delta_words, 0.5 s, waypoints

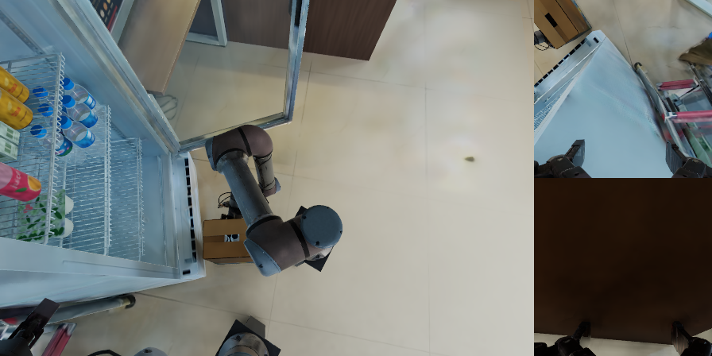R -188 1568 273, -17 71 -68, -96 -28 -5, 88. L -417 562 -82, -42 88 23, -50 -1 -87, 88. Camera 1630, 0 94 35, 100 0 0

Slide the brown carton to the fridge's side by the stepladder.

R right 7 up 1 near 45 tipnear 1 ccw 4
